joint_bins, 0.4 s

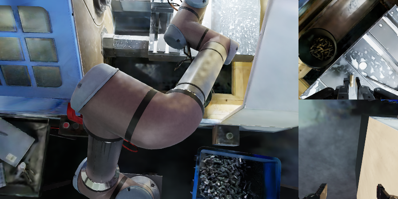R joints 46 -126 110 -95 -70 -41, 376 -438 735, 48 0 -88, -2 100 -1, 87. L joints 64 -59 95 -125 -90 21, 632 231 351, 0 0 -100, 71 70 0, 15. Camera 146 307 1351, 22 6 -97, 7 -100 -5

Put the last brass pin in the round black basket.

128 128 128 128 128 128 254 128 130 129 124 128 128 43
